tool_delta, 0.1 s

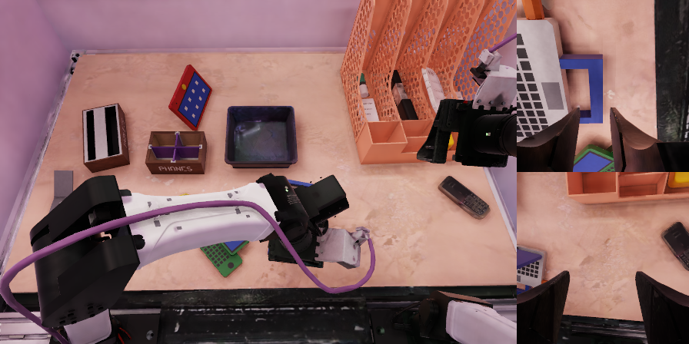R 335 493 309, -11 80 60, 99 13 1, 68. L 60 659 178, 27 96 -4, -20 2 -98, 32. Camera 701, 0 88 48, 100 0 0

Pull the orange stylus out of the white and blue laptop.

R500500500500500500499 L494503517498498499499
